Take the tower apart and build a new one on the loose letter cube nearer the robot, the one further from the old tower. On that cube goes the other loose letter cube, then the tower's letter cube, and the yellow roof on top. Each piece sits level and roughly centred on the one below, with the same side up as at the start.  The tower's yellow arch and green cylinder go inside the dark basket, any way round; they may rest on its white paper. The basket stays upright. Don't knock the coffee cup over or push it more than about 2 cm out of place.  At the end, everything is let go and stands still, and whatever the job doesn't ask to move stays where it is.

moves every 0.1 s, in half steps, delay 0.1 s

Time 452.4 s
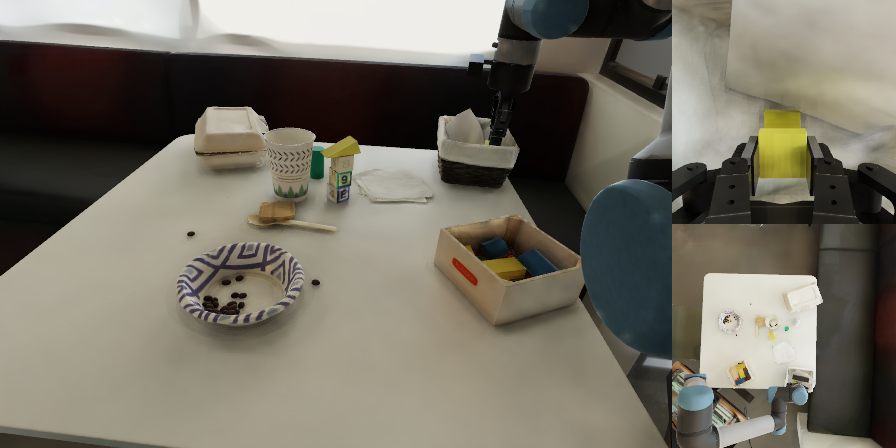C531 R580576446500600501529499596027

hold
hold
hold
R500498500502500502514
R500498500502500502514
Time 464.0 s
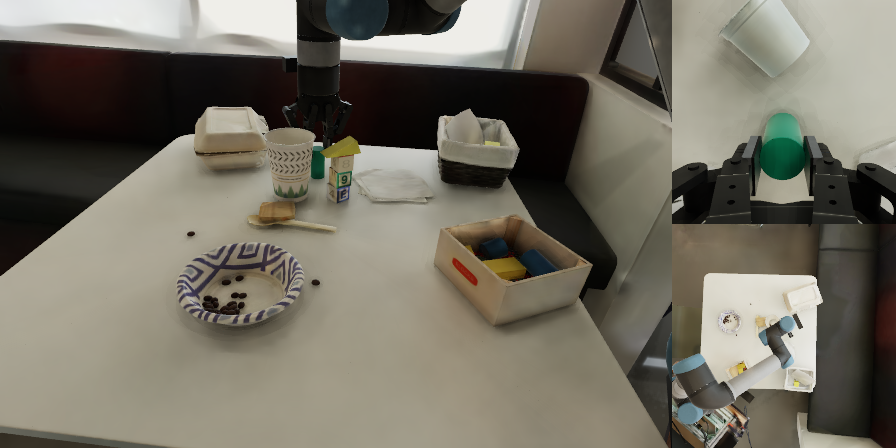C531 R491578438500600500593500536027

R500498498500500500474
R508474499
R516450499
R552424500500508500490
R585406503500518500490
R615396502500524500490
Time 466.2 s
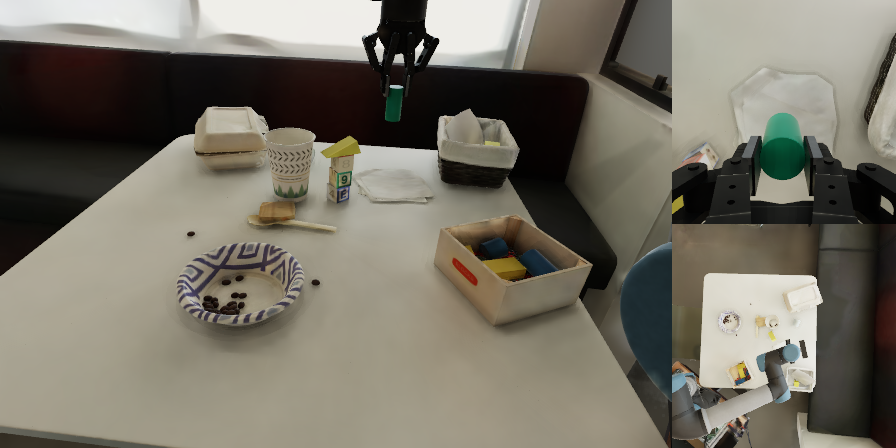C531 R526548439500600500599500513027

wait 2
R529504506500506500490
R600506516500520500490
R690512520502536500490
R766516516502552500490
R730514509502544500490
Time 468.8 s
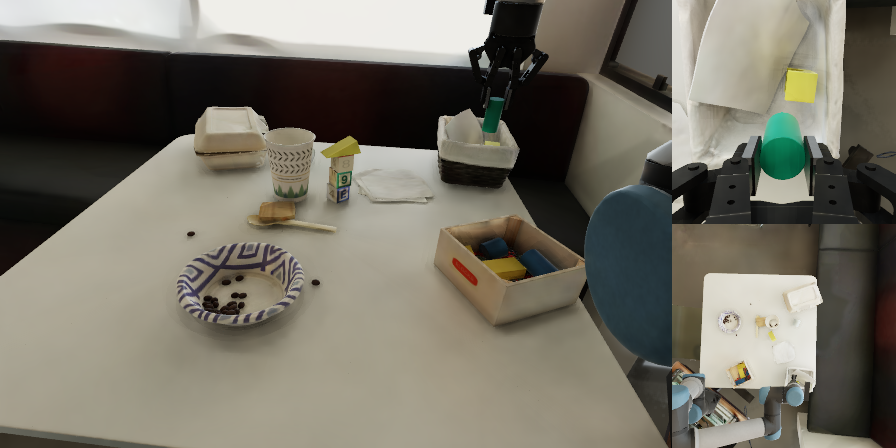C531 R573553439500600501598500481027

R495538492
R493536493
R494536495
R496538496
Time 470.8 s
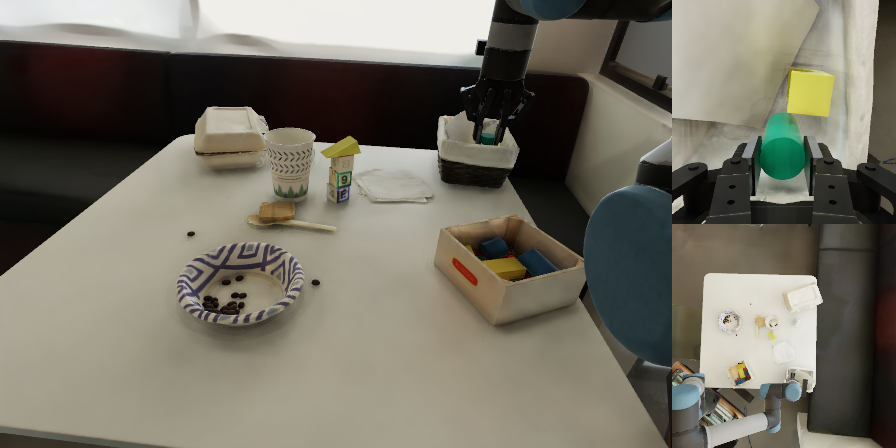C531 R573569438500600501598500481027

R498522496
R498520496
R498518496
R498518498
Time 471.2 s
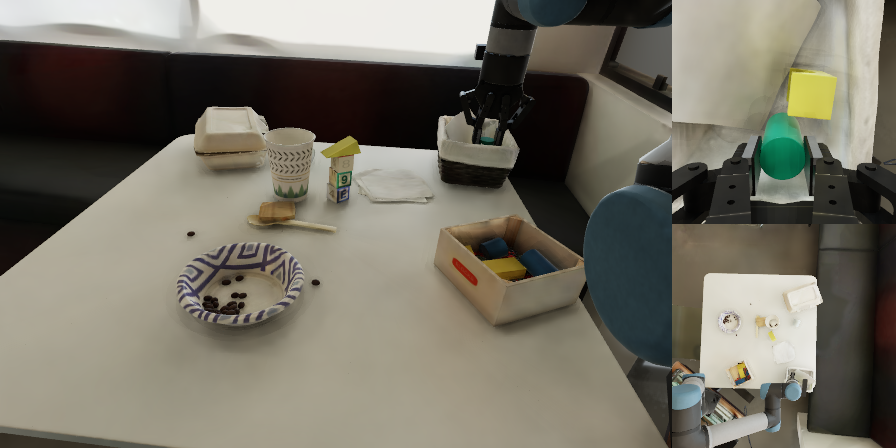C531 R573571438500600501598500481027

R498516498
R498516498
R498516498
R498516496
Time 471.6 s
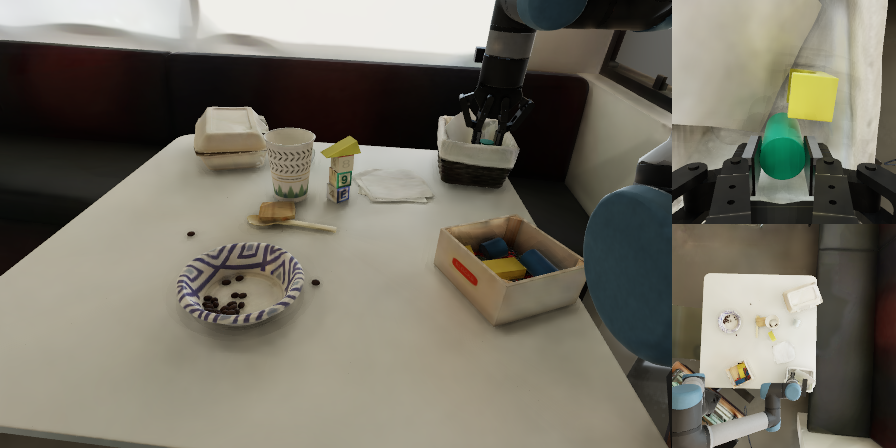C531 R573572438500600501598500481027

R498516496
R498516496
R498516496
R498516498
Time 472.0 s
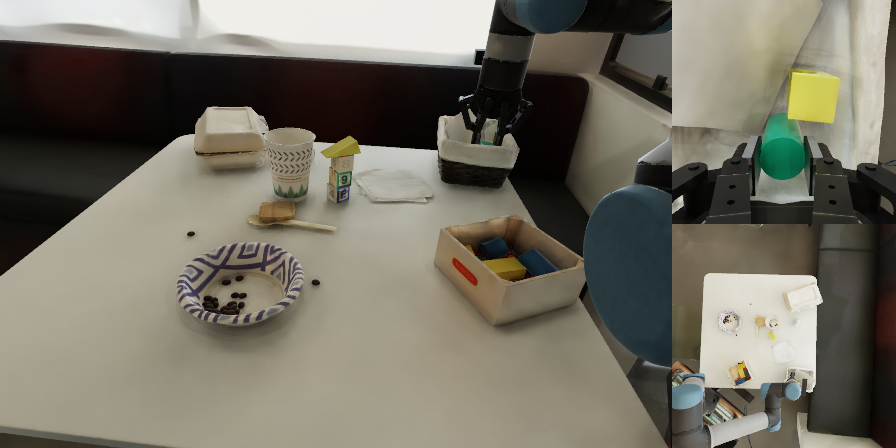C531 R573573438500600501598500481027

R498516498
R498516498
R496514498
R498512496
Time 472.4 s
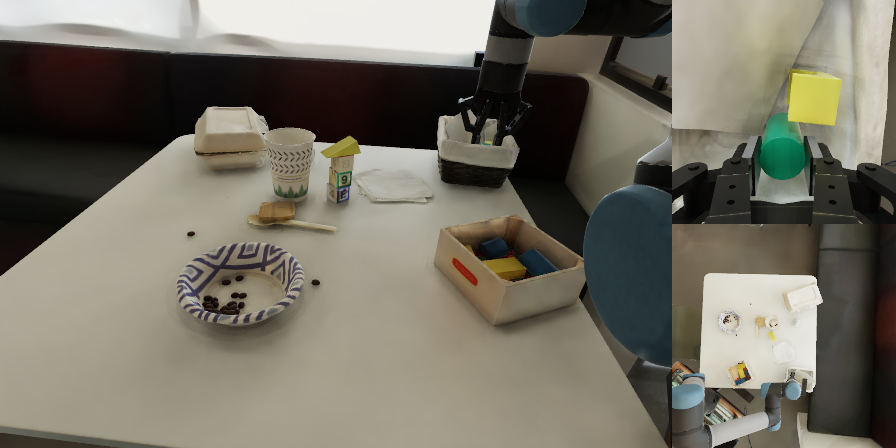C531 R573575438500600501598500481027

R498510496
R498508496
R498508496
R498506498
R498504498
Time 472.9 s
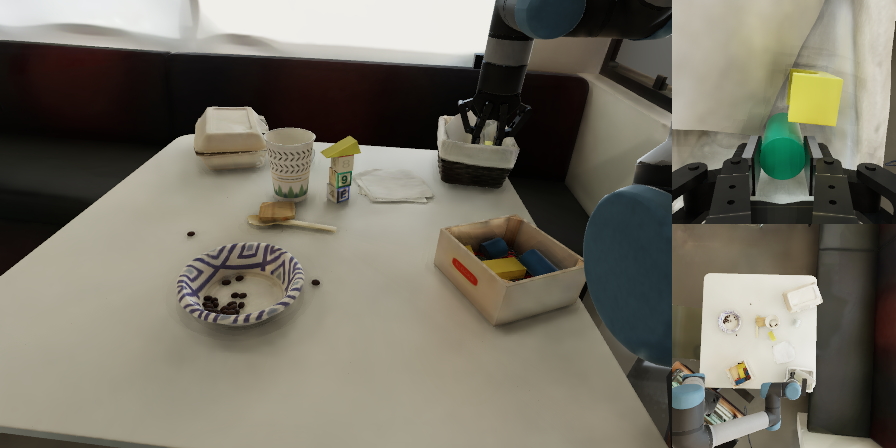C531 R573575438500600501598500481027

hold
hold
R498500500502500502515
R500498500502500502515
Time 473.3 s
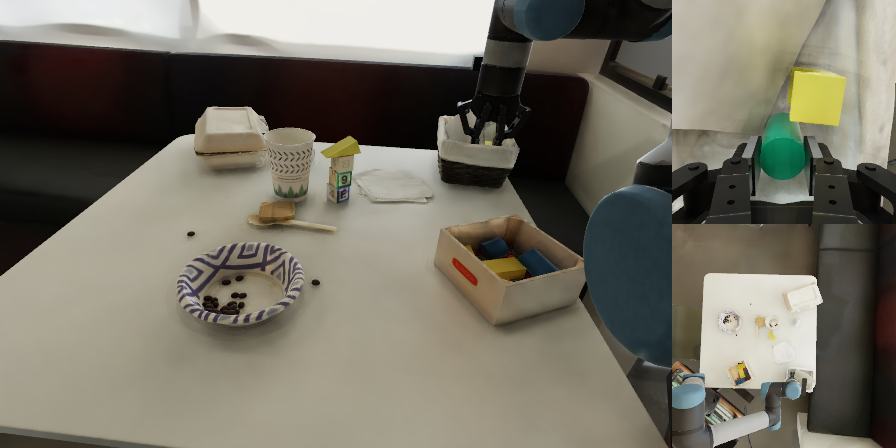C531 R572576438500600500598500481027

R500498500502500502515
R500496500500500500515
R502468502500500500513
R502440502
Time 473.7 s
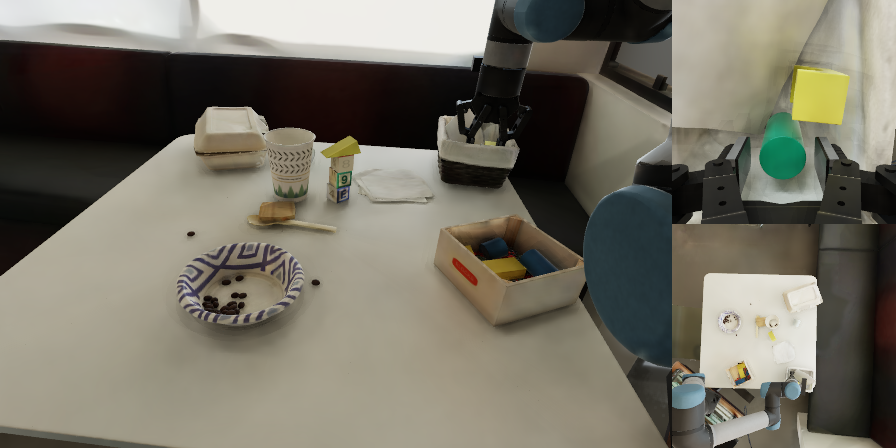C531 R572576438500600500598500481041

R502398502
R502362502
R502354502
R502356502
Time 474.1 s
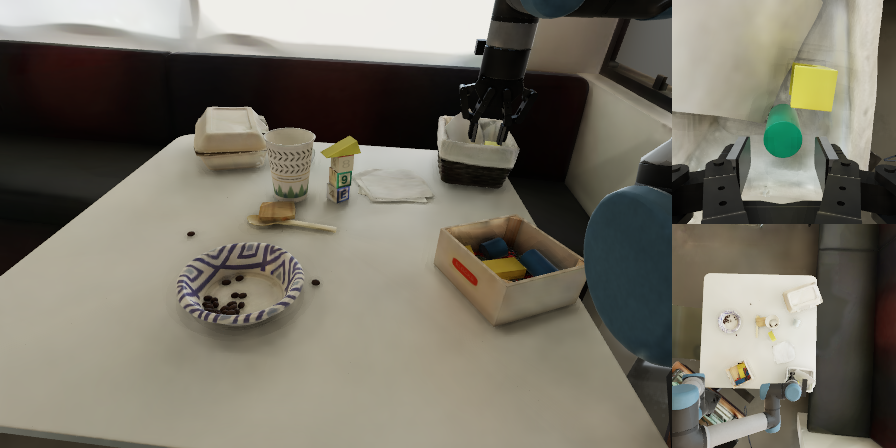C531 R572567438500600500598500481041

R502392502
R502426502
R502456502
R502474502
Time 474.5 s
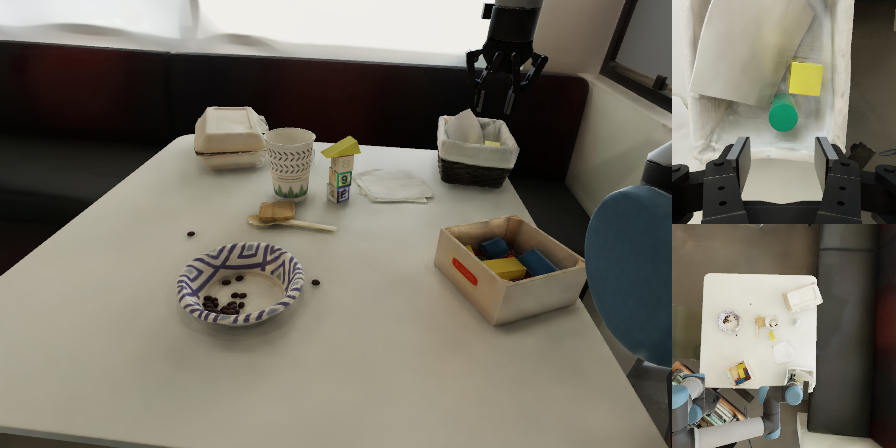C531 R572553438500600500598500481041

R502486502
R502496502
hold
R502506502
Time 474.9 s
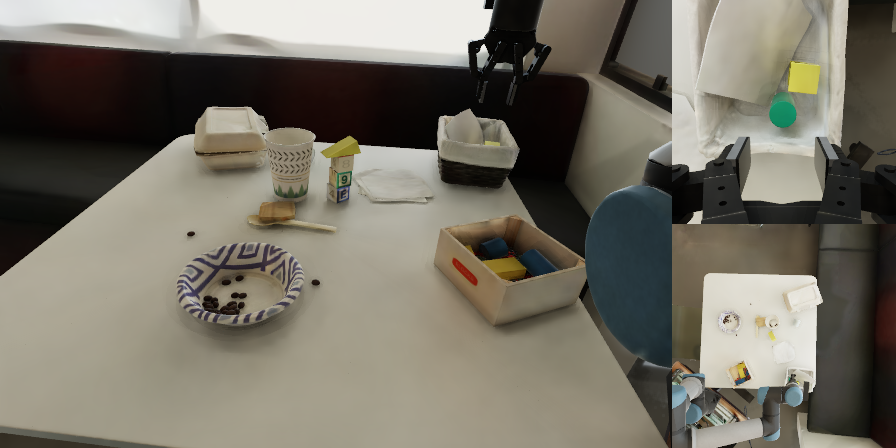C531 R572550438500600500598500481041

R500508500
R500508500
R500508500
R500508498
R500508498
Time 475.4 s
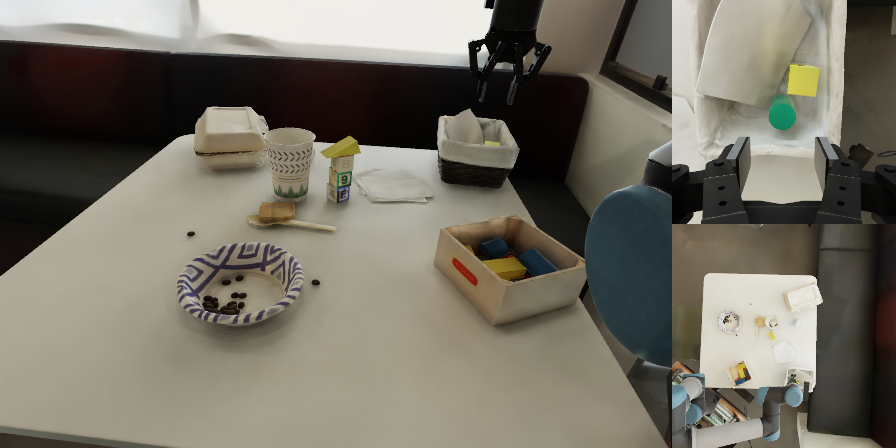C531 R572550438500600501598500481041

R500506498
hold
hold
hold
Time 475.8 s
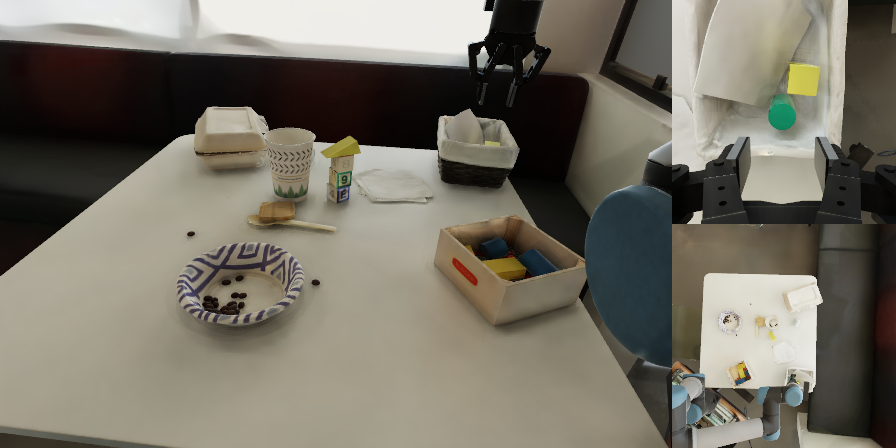C531 R572551438500600500598500481041

hold
hold
hold
hold
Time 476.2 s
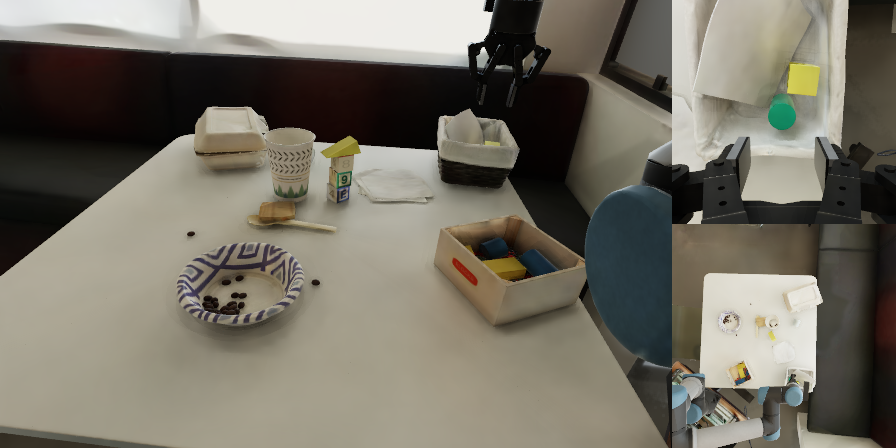C531 R572551438500600500598500481041

hold
hold
hold
hold
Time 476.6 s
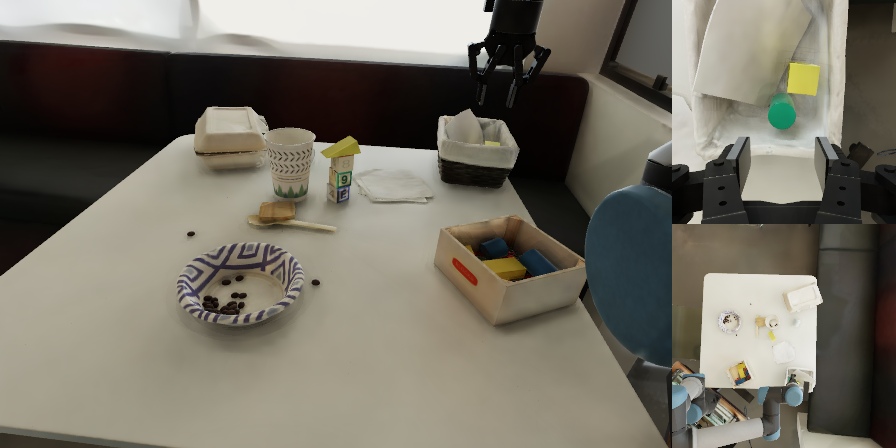C531 R572551438500600500598500481041

hold
hold
hold
hold
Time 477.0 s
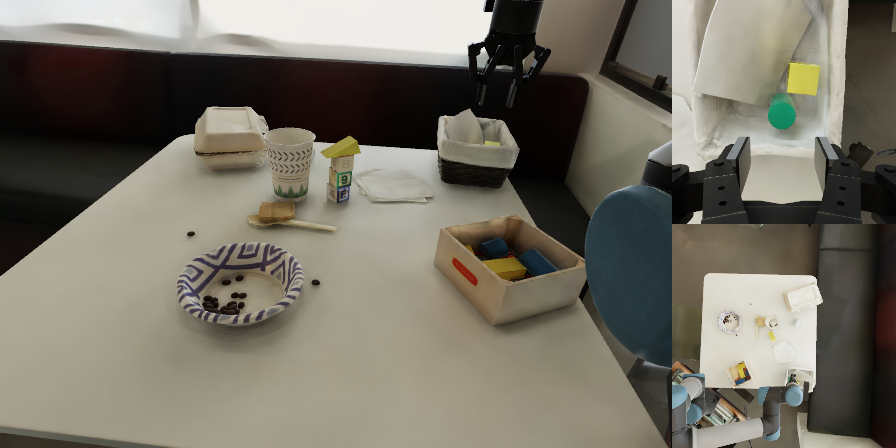C531 R572551438500600500598500481041

done
